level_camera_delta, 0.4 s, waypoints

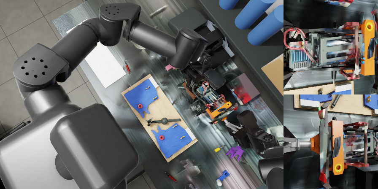R 382 866 23, -21 91 35, 84 -2 55, 10. L 258 888 216, 23 91 -34, -83 0 -56, 76. Camera 1026, 0 98 19, 100 0 0

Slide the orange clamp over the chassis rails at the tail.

R500499501500499500530 L500500500500500500459
